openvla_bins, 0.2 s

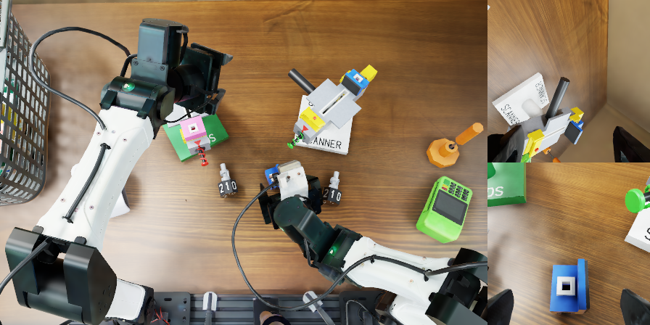R 79 44 870, -27 -56 78, 94 -33 9, 77. L -40 -164 766, 52 -30 80, 20 -87 -46, 61. Camera 906, -1 -30 -95

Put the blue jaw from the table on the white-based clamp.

128 128 128 128 128 128 194 142 124 134 127 131 138 154
